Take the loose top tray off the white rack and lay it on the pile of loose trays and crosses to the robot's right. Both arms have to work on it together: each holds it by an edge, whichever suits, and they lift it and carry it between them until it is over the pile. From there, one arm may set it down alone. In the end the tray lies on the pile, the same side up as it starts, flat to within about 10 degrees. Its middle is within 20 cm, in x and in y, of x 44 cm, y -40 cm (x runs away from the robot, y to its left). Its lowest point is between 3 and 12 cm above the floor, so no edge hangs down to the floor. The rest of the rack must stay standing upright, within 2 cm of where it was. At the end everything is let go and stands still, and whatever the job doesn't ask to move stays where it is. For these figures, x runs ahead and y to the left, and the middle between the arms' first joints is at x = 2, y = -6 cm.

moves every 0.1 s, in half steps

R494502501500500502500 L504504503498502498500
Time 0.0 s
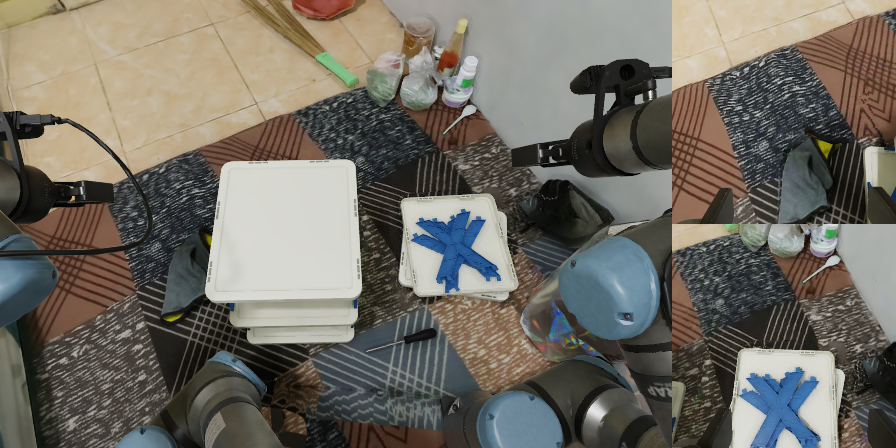C563 R580625345494586551599501510087 L401632332498588547600498509088

R488504502501502506500 L506510503495506495500
R471510503500502512500 L515520509488512486500
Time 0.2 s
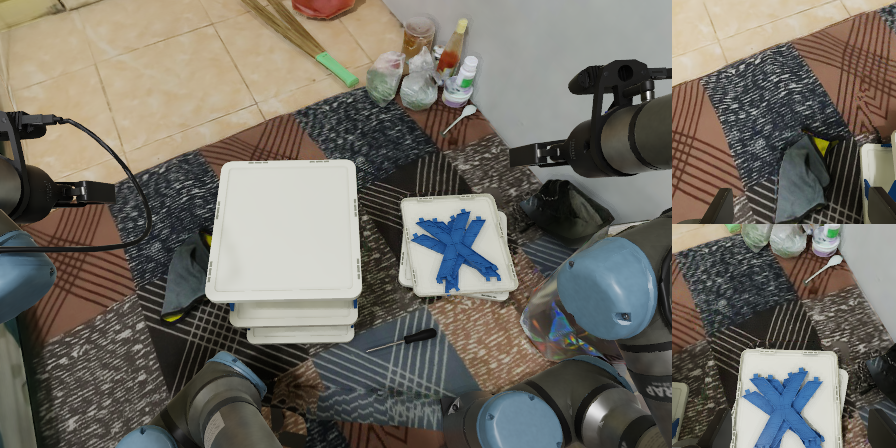C563 R578626345492585551600504509087 L402633332501589545600496506088

R459514503501504518500 L520528514485518479500
R441520502500504526500 L531538519479526470500
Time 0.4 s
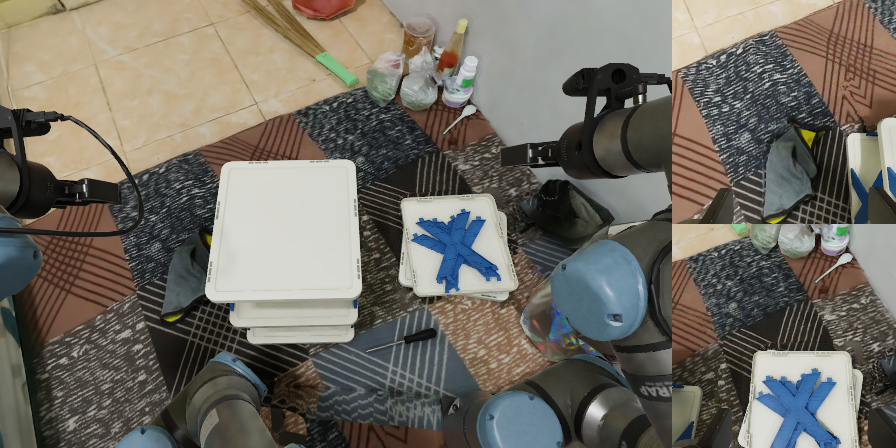C563 R574627346487585551599510508087 L404636333510591540599489501088

R429524500499504532500 L539544519475530465500
R421524497498504536495 L548544518472534461495
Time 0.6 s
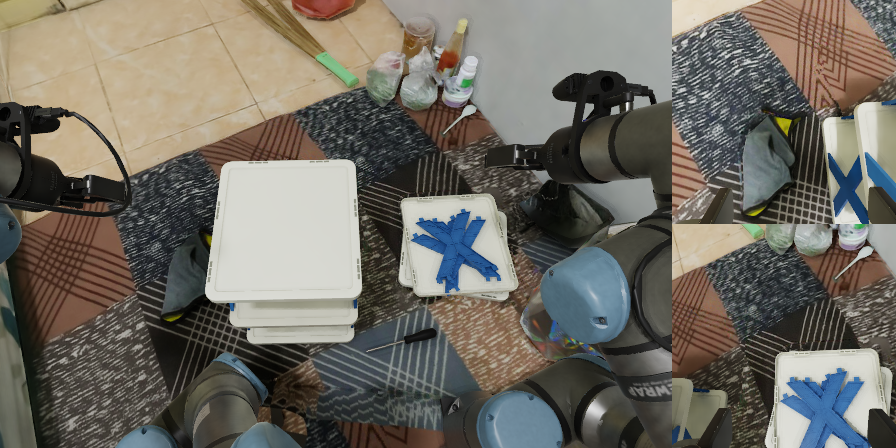C563 R568630346479583551598520507087 L408640335524592530597477492088

R420522495498504536495 L550540517475532457495
R421520489496504538489 L550534517475532455489
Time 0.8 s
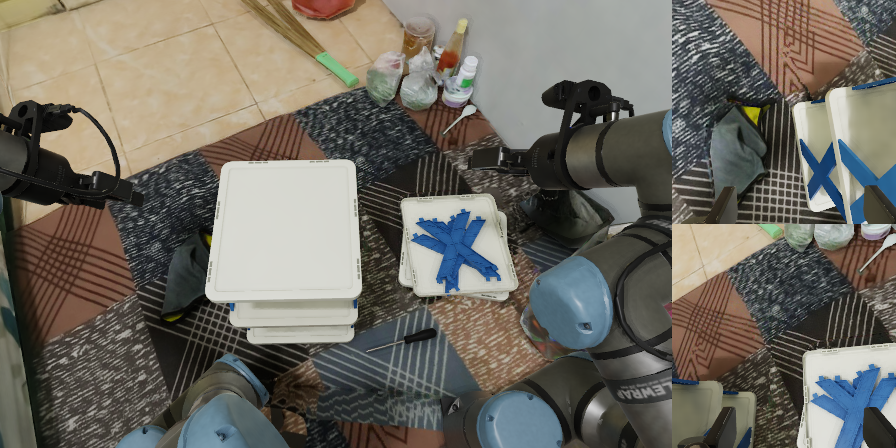C563 R560632345470581551595532505082 L412644336540590519592463485083

R421520487494502537493 L550530517475530453494
R422518481492502537486 L550522517477530454487
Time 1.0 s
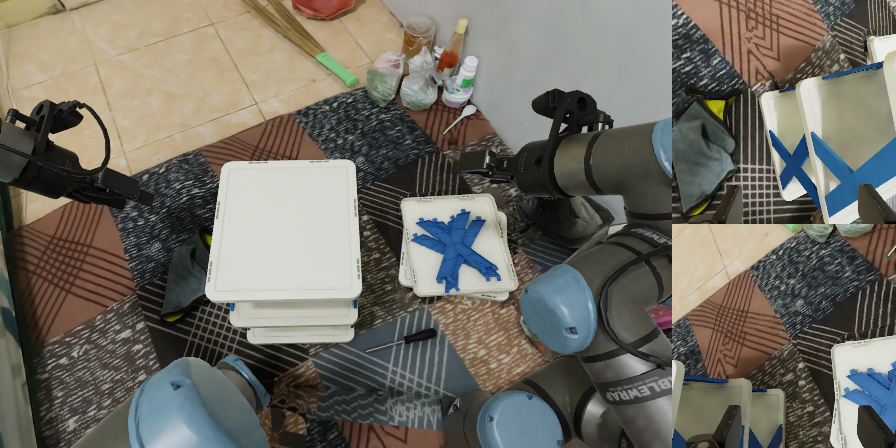C563 R553634344461578549590543503076 L417647338554584508583448480077

R423516477490502537492 L550516517478528452492
R424514471488500536485 L550510519478526450485
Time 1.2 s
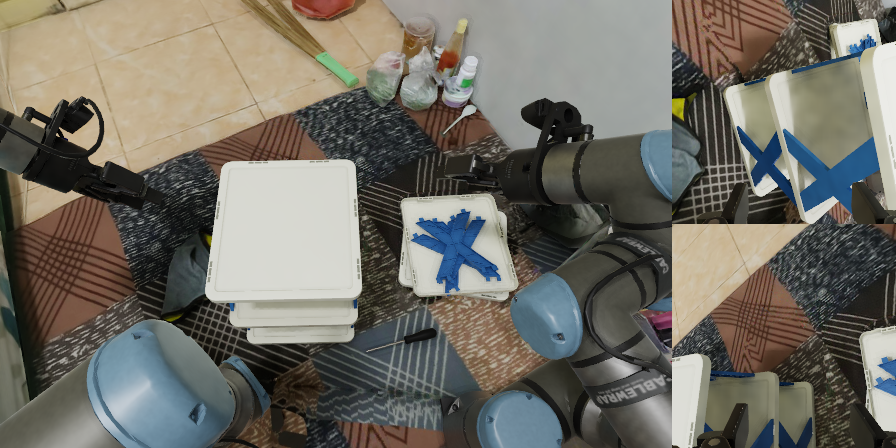C563 R546635342452574547584554501068 L422648339567574497572434477070

R426514467488498536492 L547508520476524449492
R429512462486498536487 L544502526478520448487
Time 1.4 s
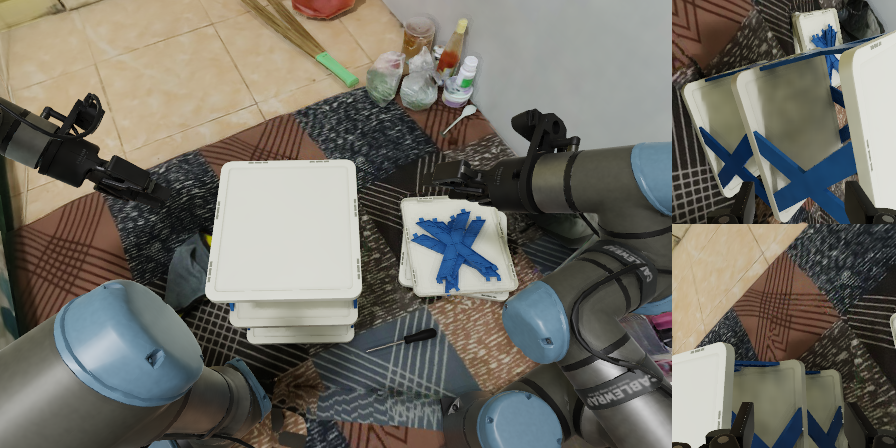C563 R539637339444570544578563499061 L426648341578562486558422478062

R430512456486498536494 L542498527478518448494
R433510450482496535493 L539496535477514445493
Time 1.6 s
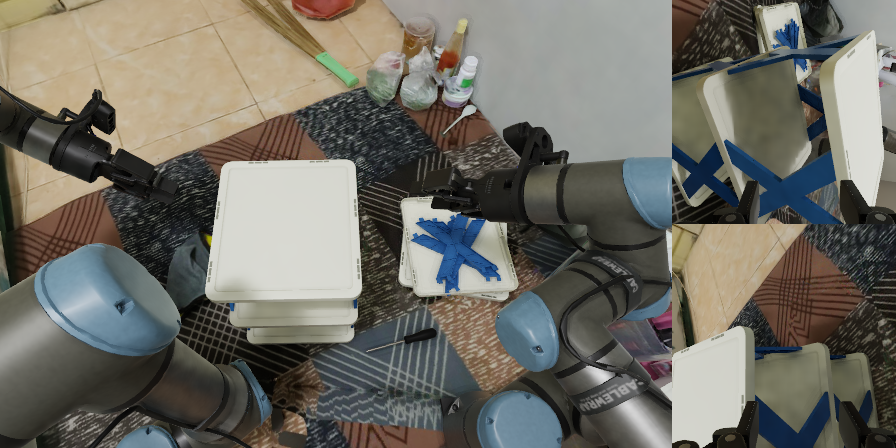C563 R533638335435565540570571496056 L430648343586546478543412481056

R436508445482494535500 L536494539477514445500
R445506444481492531500 L531494546476510449500
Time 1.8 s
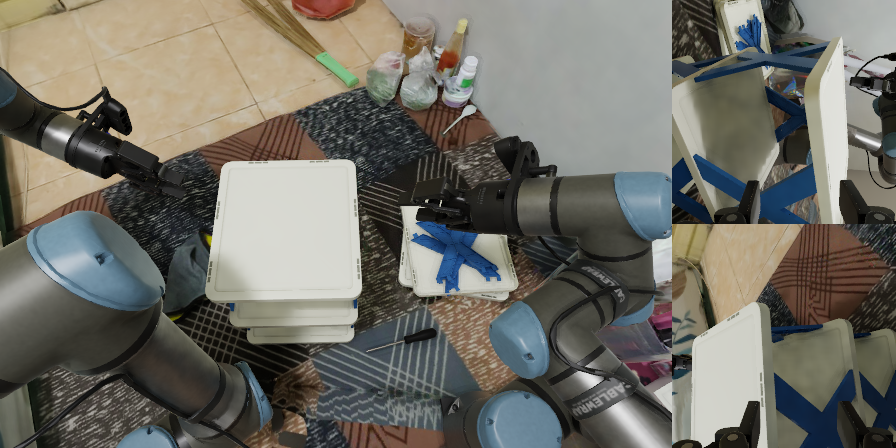C563 R527639330428560534562578493054 L433647347591529472526404487056

R451506443481492529500 L527496547477506454500
R464504449484492524500 L519498544480502462500
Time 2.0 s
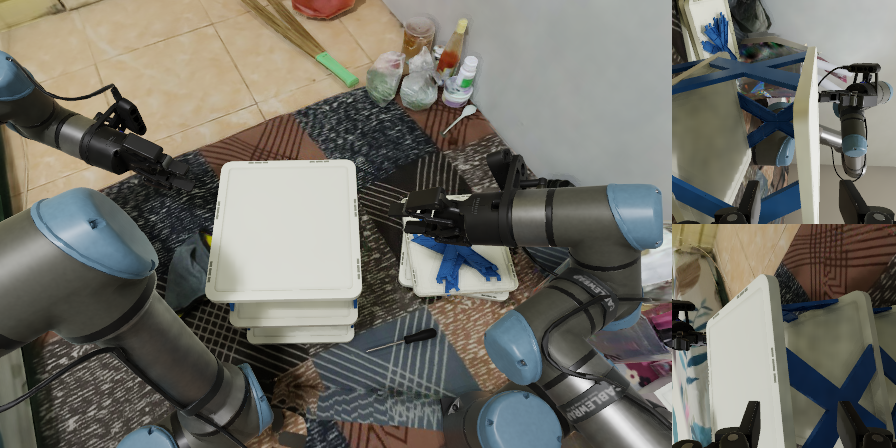C563 R523639324422555529555583490054 L435647351594513469512401494056

R471504457486494520500 L514500537485500469500
R483502471492496513500 L508500526489500480500
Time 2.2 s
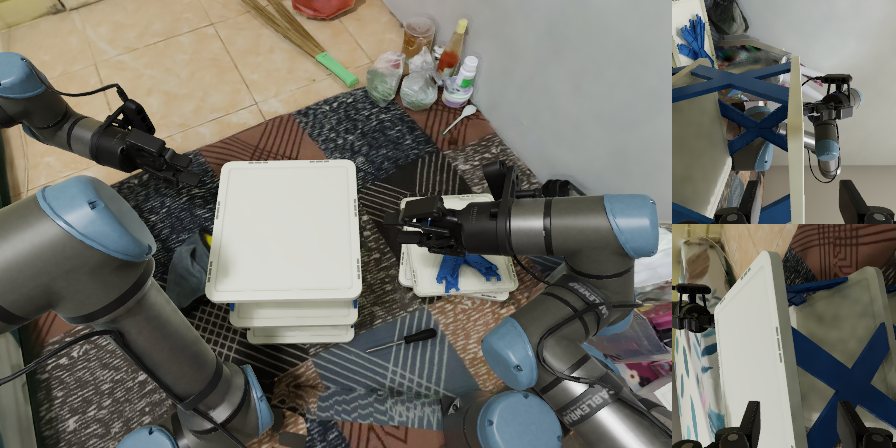C563 R521640321418552525550586487054 L437647354595503468503400498056

R487502480495496507500 L505502519492500487500
R495498491 L502502511497500493500
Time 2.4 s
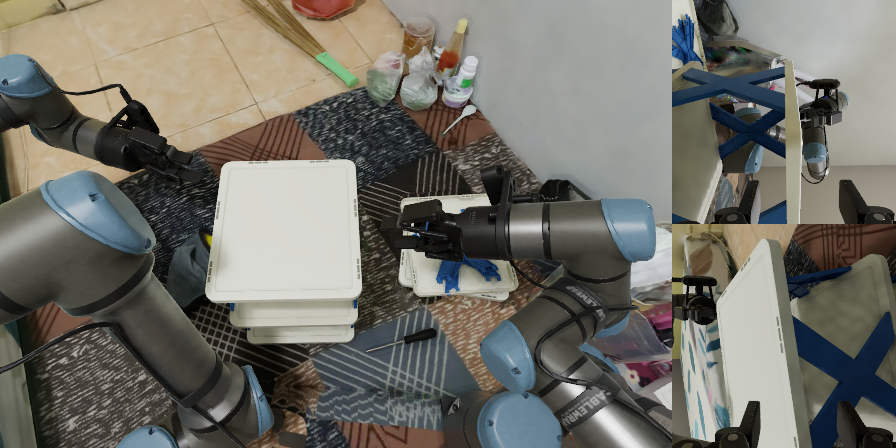C563 R520640319417550524549586487054 L437647356595499468499400501056

R497498495 L501502504
hold
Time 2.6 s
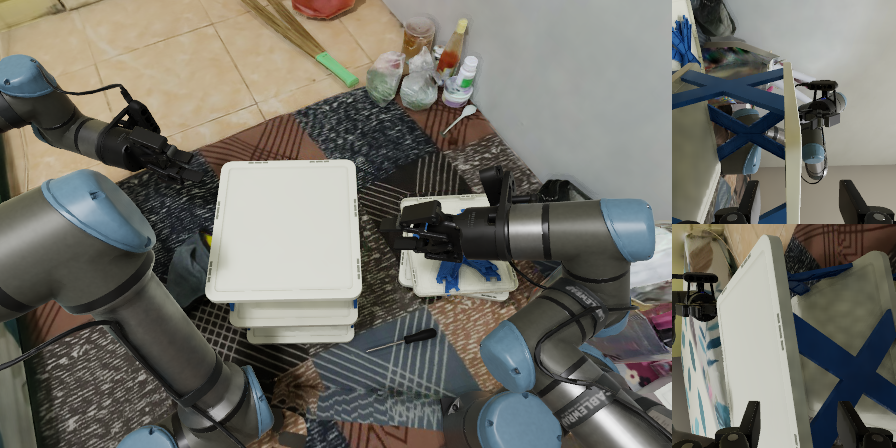C563 R520640319417550523549586487054 L437647356595498468498400500056

hold
hold
R492502499 L509500497
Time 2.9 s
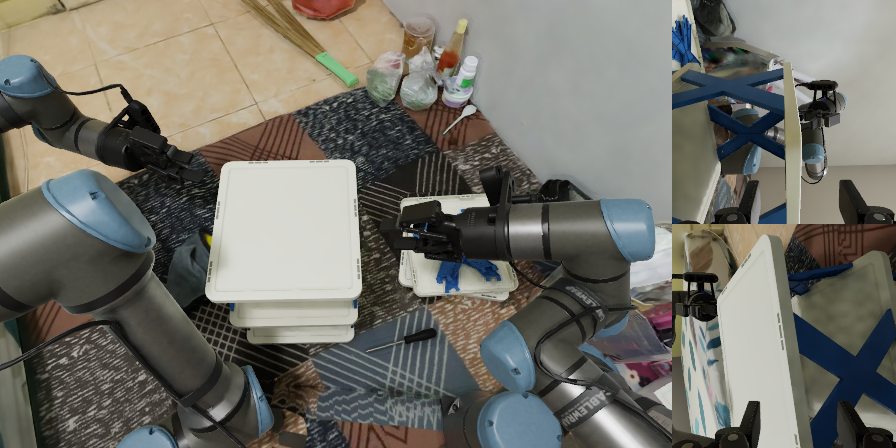C563 R519640319417550523549586487054 L437647356595498468498400501056

R484504497 L517498493
R468514499500502502500 L539496484
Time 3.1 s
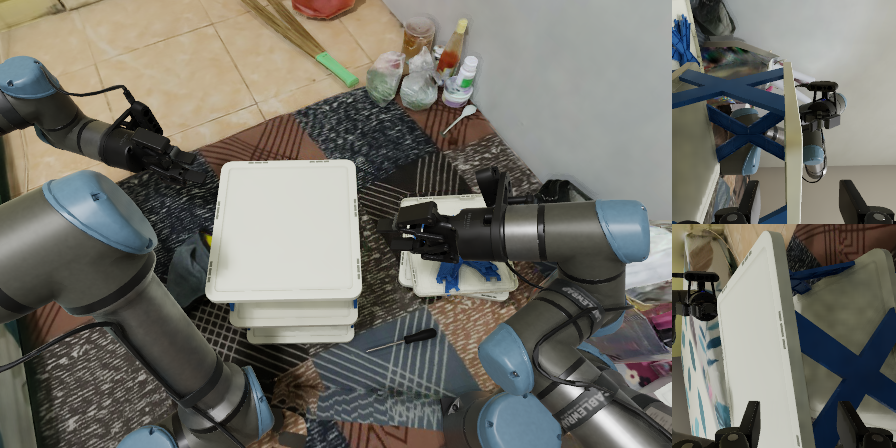C563 R518640319417550524548587487054 L439647355595498468498400501056

R455520501 L552494478
R451526504 L563494476
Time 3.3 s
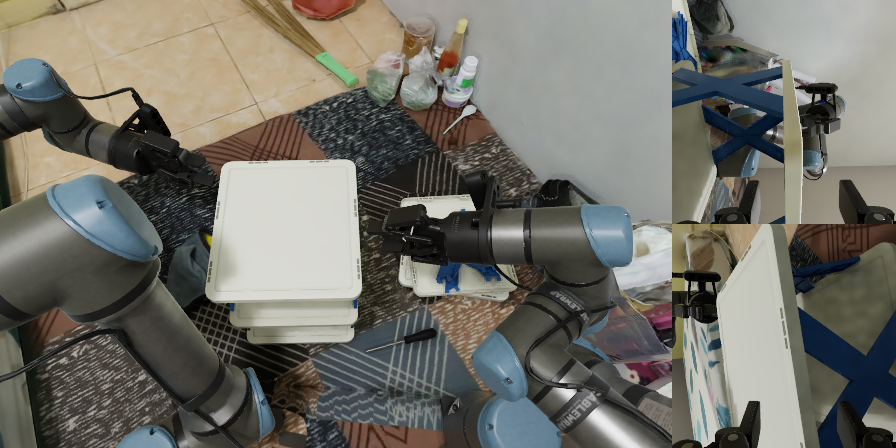C563 R513642319417550524548587486054 L444646353595498468498400501056

R454526508 L561496478
R464524510 L552498482
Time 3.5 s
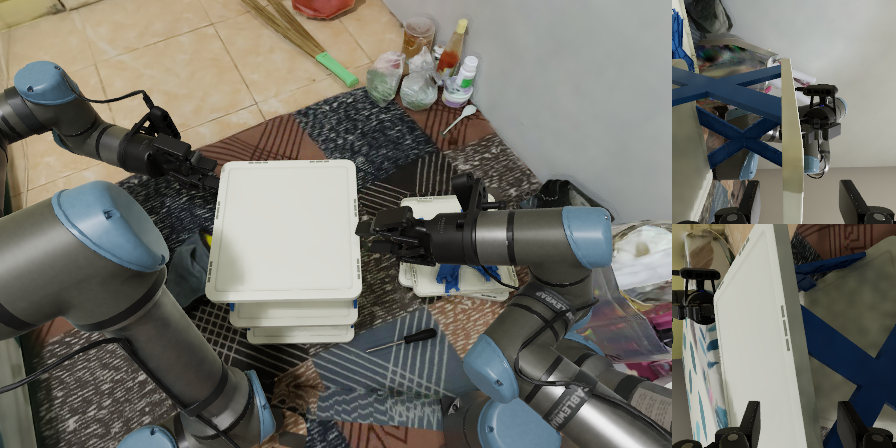C563 R509644320417550524548587486054 L450646351595498468498400501056

R470520509 L541498487
R481514505500500498485 L526498490500502500477
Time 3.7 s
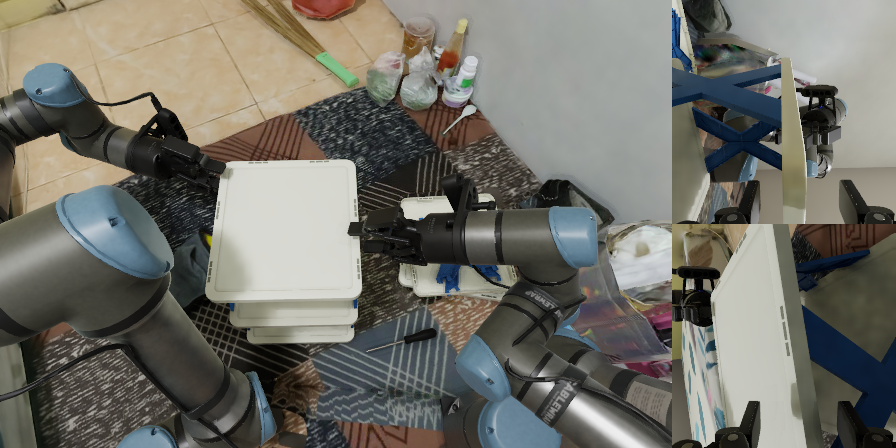C563 R507646320417550524548587486054 L453646350595498468498400501056

R487510504500500498485 L517498493500502500477
R494504501500500500460 L509500497500500500460
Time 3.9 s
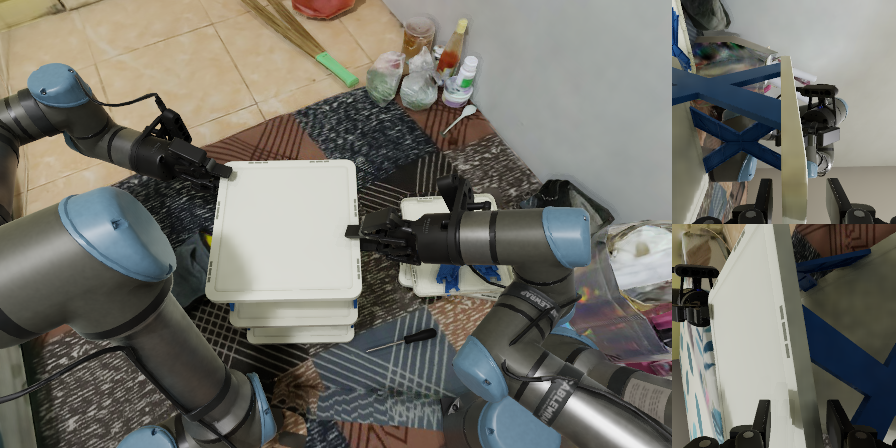C563 R506646321417550524548587486039 L454646350595498468498400501036

R498502502498502500460 L504500499500500500462
R500502500500500500461 L502500500500500500468
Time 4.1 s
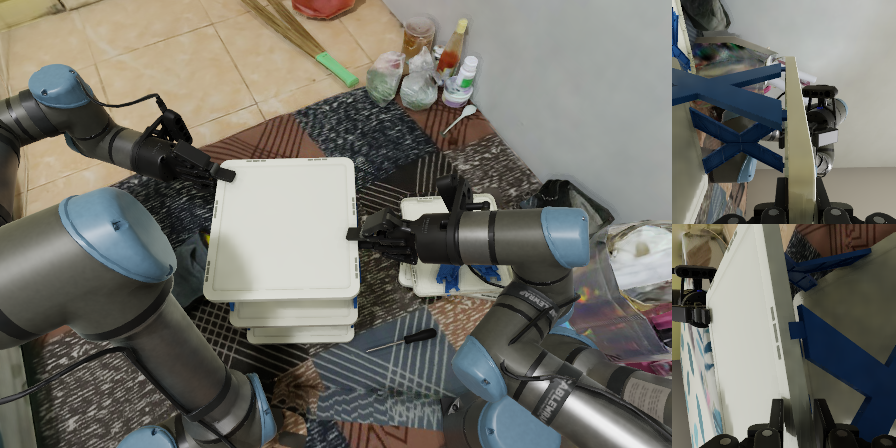C563 R506647321417550524548587486023 L455646350595498468498400501016

R500502500500500500477 L500498500500500500483
R500502500500500500477 L500498500500500500486
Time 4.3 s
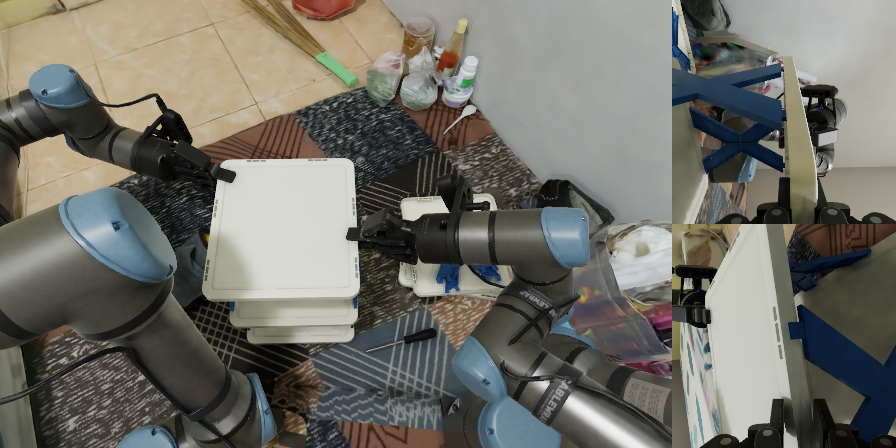C563 R506647321417550524548587486022 L455646349595498468498400501014

R500500500500500500477 L500498500500500500486
L500498500500500500486
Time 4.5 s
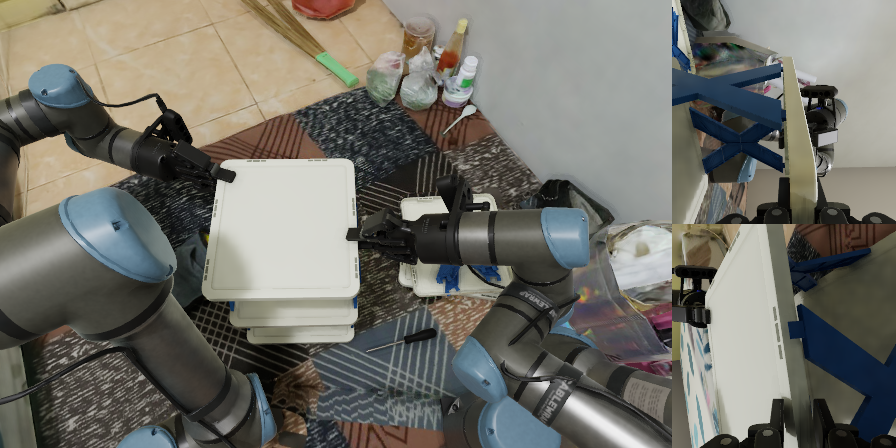C563 R506647321417550525548587486022 L455646349595498468498400501014

hold
hold
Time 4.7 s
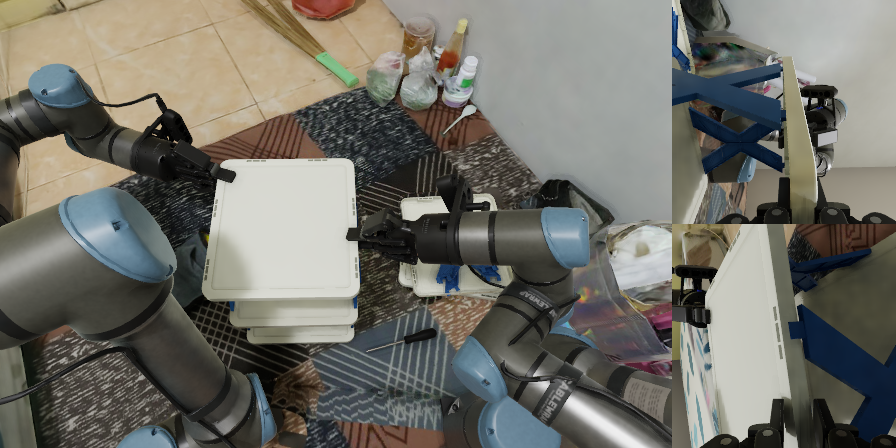C563 R506647321417550524548587486022 L455646350595498468498400501014

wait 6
R500496500 L500494500
R500490500 L500488500
R500472500 L502470500
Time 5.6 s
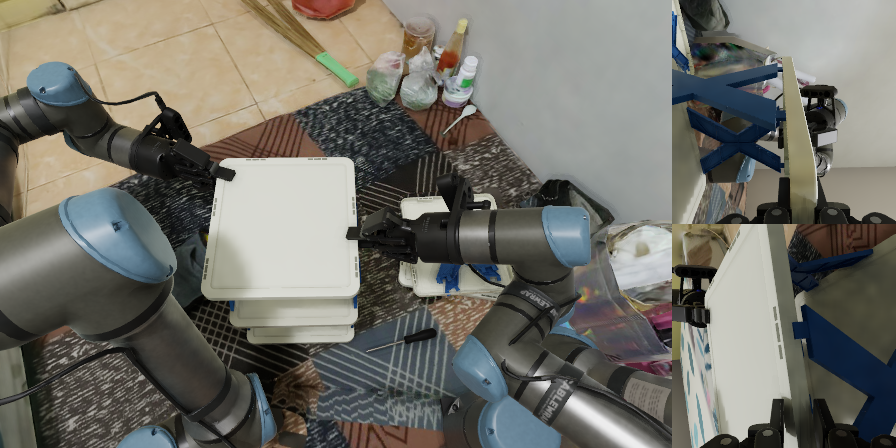C563 R506645321417550524548587486022 L455645350595498468498400501014

R502458500 L502458498
R508438501 L510438500
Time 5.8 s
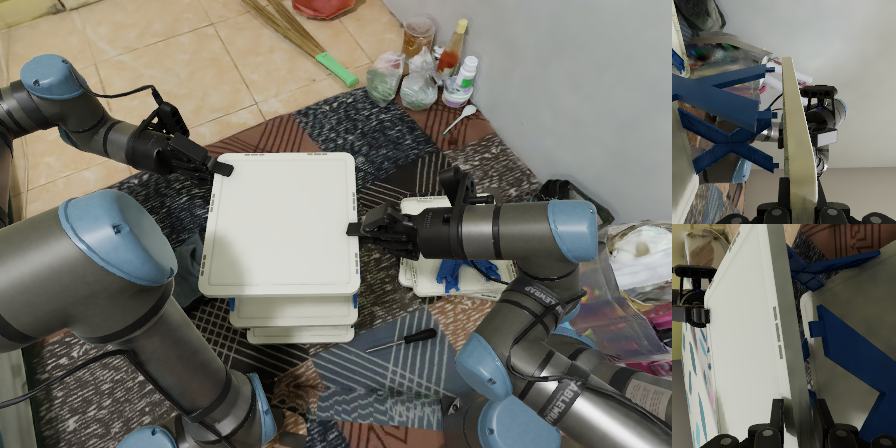C563 R506641321417550524548587486022 L455640350595498468498400501014

R516426503 L516428501
R541420507 L542420505
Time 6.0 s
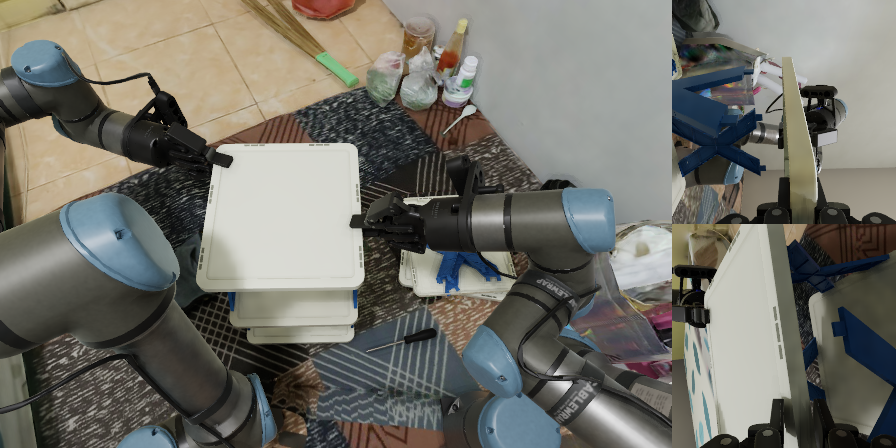C563 R508634321417550524548587486022 L457633350595498468498400501014

R563422509 L563422509
R591442513 L591442513
